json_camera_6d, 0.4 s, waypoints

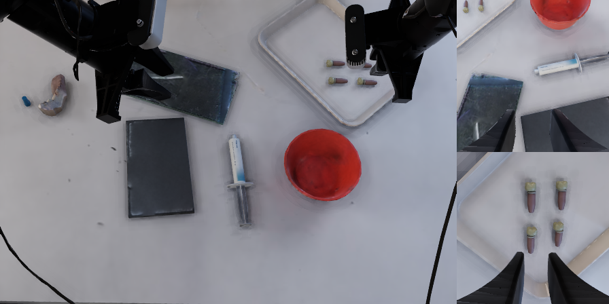R 231 -137 760, -11 19 98, 3 -98 19, 18. L -86 -92 631, 58 32 75, -8 94 -33, 28. Camera 704, 6 -40 -91
{"right": {"position": [0.231, -0.137, 0.760], "rotation": [-0.994, -0.051, -0.101, 0.030, -0.981, 0.192], "gripper": 0.018}, "left": {"position": [-0.086, -0.092, 0.631], "rotation": [0.813, -0.129, -0.569, -0.085, 0.939, -0.333], "gripper": 0.028}}

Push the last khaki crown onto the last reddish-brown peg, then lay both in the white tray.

{"right": {"position": [0.237, -0.142, 0.754], "rotation": [-0.994, -0.049, -0.102, 0.032, -0.987, 0.159], "gripper": 0.017}, "left": {"position": [-0.086, -0.092, 0.631], "rotation": [0.813, -0.128, -0.568, -0.085, 0.939, -0.333], "gripper": 0.028}}
